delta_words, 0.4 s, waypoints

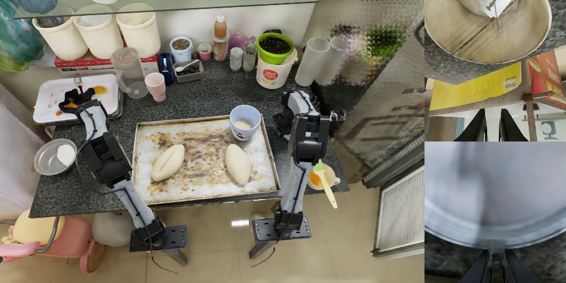R 293 926 593, 0 100 -3, 40 -3 -92, 12. L -460 839 400, -38 77 -52, 80 0 -60, 13. Camera 964, -1 86 51, 100 1 0

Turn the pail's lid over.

R left 1 up 83 near 5 tipaway 5 ccw 3 tipright 1 close 12 L right 18 up 29 away 28 tipaway 24 ccw 4 tipright 10 open 10
